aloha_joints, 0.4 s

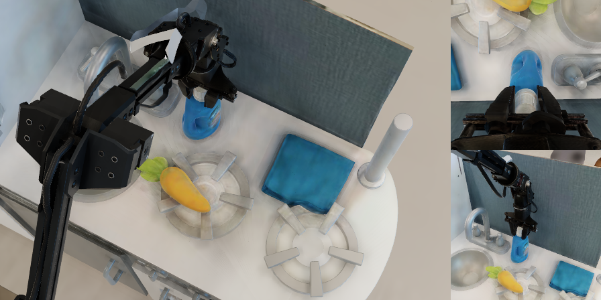R joints 0 36 -1 2 52 2, 395 2 110, 0 2 -100, 6 100 2, 24. Camera 38 -194 973, 32 14 -94, 41 -91 0
[-0.007, 0.633, -0.018, 0.042, 0.908, 0.027, 0.45]

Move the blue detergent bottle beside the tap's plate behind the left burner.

[0.000, 0.652, -0.041, 0.020, 0.933, 0.032, 0.00]
